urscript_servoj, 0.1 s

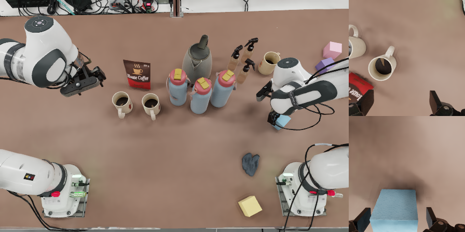R joints 4 2 11 -160 -16 141 -15, 278 -482 35, -28 -24 -93, 69 -72 -2, 86. L joints -15 -31 -13 -150 -7 120 135, 332 358 263, 1 0 -100, -39 92 0, 85. Camera -89 8 1036, 36 2 -93, -1 -100 -2
servoj([0.0652, 0.0288, 0.1879, -2.7860, -0.2784, 2.4656, -0.2557]) # right
rq_move(0) # right
servoj([-0.2619, -0.5467, -0.2213, -2.6254, -0.1282, 2.0983, 2.3482]) # left
rq_move(3) # left

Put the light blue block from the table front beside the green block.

servoj([0.0634, 0.0281, 0.1820, -2.8139, -0.3046, 2.4983, -0.2156]) # right
rq_move(0) # left
